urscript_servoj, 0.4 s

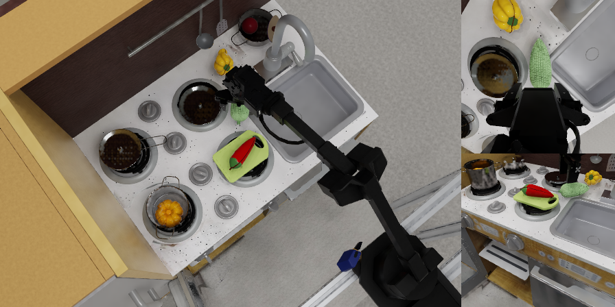R joints 4 50 -39 2 77 51, 470 41 72, 4 2 -100, -73 -68 -4, 51. Camera 198 284 1070, 19 -16 -97, -62 -79 1
servoj([0.0743, 0.8658, -0.6722, 0.0383, 1.3510, 0.8826])
rq_move(23)

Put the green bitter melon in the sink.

servoj([0.0427, 0.9311, -0.7914, 0.0383, 1.4042, 0.7982])
rq_move(20)
